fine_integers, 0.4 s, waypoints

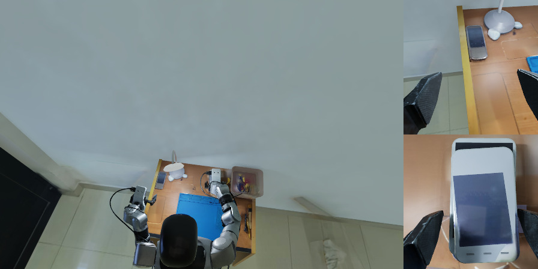R 398 -146 25, 52 -2 -85, -6 -100 -1, 81. L 303 207 115, 76 -23 -61, -27 -96 3, 82. Camera -104 -45 1241, 57 -2 -82, -1 -100 2
39818,-14561,2531,30193,-889,8519,8100,30256,20665,11519,26675,-3411,13138,8220

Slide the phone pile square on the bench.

43795,-15089,2332,29618,-856,9925,8215,30257,20671,11530,26676,-3412,13144,8220
